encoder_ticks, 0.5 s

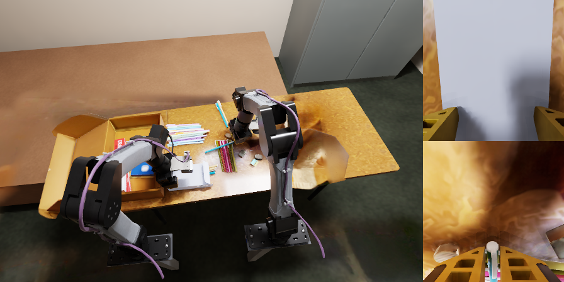R joints 7 125 90 -58 -10 80, 388 -152 23, -6 17 -98, -96 -28 1, 8. L joints -16 93 49 -42 18 73, 245 105 42, -1 -31 -95, -100 1 1, 60. Camera -128 -14 854, 53 -3 -85, -10 -99 -2
2130,3465,3070,1391,1932,2963,8,1861,3104,2610,1570,2247,2879,60

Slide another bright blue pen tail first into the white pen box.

2096,3460,3121,1328,1935,2930,2,1861,3104,2599,1581,2241,2878,60
